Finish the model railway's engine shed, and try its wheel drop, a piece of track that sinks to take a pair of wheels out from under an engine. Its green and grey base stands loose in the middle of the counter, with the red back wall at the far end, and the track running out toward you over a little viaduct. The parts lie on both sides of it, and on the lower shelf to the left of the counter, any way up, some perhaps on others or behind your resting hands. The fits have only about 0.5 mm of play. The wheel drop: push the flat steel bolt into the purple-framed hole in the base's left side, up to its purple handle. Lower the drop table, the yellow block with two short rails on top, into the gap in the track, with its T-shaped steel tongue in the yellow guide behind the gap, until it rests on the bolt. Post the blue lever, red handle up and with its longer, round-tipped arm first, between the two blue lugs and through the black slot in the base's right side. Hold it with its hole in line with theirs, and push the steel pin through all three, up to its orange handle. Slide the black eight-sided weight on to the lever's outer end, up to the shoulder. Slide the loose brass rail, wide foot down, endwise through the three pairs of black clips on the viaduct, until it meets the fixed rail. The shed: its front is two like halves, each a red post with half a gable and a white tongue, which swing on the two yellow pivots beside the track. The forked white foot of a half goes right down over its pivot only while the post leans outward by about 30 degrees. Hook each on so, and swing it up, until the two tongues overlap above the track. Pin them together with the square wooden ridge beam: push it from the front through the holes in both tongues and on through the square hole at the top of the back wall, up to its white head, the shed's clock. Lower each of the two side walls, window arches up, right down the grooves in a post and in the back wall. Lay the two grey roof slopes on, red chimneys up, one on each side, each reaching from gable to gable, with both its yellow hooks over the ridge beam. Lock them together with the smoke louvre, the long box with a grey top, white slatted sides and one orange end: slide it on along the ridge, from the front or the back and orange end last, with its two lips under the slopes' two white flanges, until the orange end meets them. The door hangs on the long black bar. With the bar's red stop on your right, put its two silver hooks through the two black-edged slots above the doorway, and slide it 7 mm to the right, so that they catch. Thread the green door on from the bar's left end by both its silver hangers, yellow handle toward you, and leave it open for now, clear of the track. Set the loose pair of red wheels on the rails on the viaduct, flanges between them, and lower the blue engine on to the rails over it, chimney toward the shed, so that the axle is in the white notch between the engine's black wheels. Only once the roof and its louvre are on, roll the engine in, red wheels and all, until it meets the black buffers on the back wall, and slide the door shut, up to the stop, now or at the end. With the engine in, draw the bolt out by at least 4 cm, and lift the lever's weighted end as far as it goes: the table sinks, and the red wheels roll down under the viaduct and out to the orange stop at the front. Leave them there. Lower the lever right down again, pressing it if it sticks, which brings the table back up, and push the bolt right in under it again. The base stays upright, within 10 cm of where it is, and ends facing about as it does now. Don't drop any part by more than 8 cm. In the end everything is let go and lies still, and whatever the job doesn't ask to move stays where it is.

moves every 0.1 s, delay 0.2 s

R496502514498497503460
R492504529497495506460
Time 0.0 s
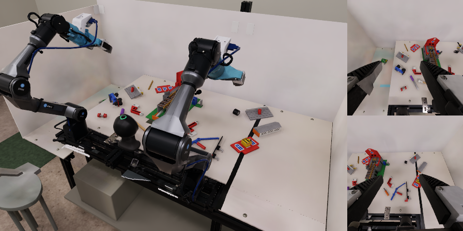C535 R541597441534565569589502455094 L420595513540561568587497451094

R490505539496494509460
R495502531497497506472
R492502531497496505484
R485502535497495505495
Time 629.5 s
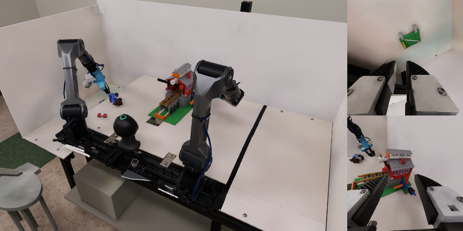C535 R532633504460524588585475546070 L400685579524592530459482590023

L490516504494478487500
L494510502496485491500
L498509502497490494500
L501510503498494496500
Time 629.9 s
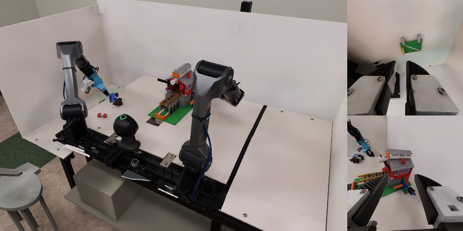C535 R532633504460524588585475546070 L396691580529591531437493578023

L503511503498495497500
L503510502498496497500
L503509501498496497500
L503508501499497497500
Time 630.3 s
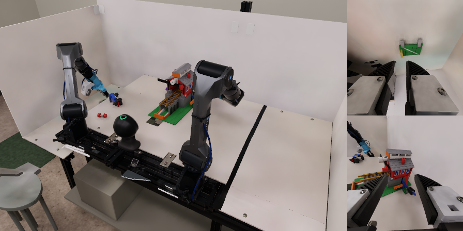C535 R532633504460524588585475546070 L395694582530590532431497573023

L503508501499497497500
L502506501499497498500
L502504500
L502501499
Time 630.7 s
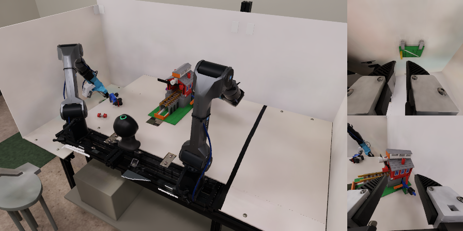C535 R532633504460524588585475546070 L395697582530590532428500570023

L502500499
L502500498
L503500498
L503500498
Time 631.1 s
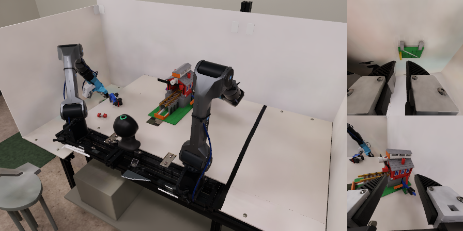C535 R532633504460524588585475546070 L395698583530590532428499569023

L502500498
L502500498
L502500499
hold
L504507501
L507513502
L508516503
L507515504500502501500
L505512504
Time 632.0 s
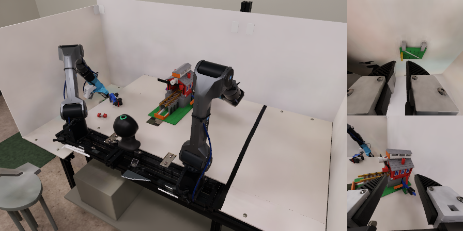C535 R532633504460524588585475546070 L396699583531590532427501568023

L503509505
L502508506
L502507506
L503507506
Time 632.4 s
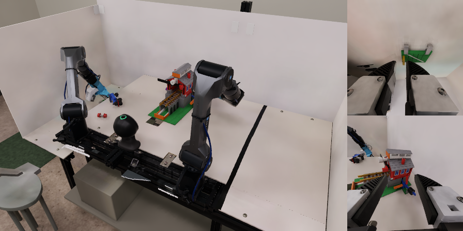C535 R532633504460524588585475546070 L399704583531590530428502569023

L503506505
L502504504
L500502503
L500500503
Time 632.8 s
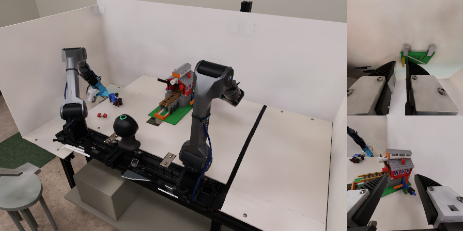C535 R532633504460524588585475546070 L399706584531590530428502569023

L499500503
L499500503
L500500503
hold
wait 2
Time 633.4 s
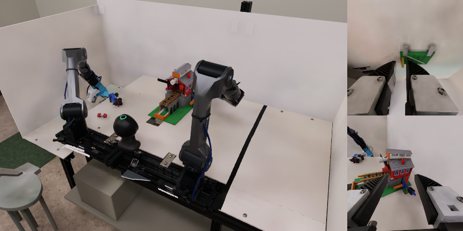C535 R532633504460524588585475546070 L399707584531590531428501569023

hold
hold
L500500500500500500477
L500500500500500500477
L500500500500500500490
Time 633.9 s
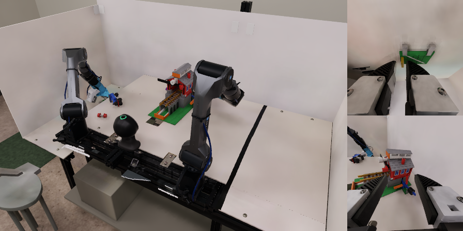C535 R532633504460524588585475546070 L400707585531590531428500570017

hold
hold
hold
hold
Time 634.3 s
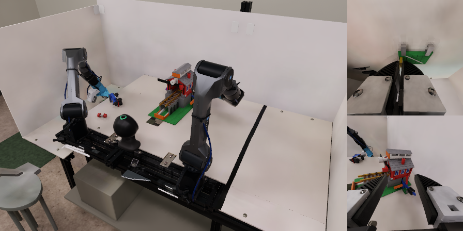C535 R532633504460524588585475546070 L400707585531590531428500570005

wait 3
L500494499
L500489499
L500480499
L499471500
L500475499
L501484498
L502491498
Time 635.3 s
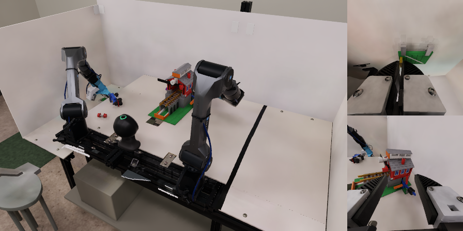C535 R532633504460524588585475546070 L399704585530590532428499569005

L502494498
L501494498
L501495499
L501496499
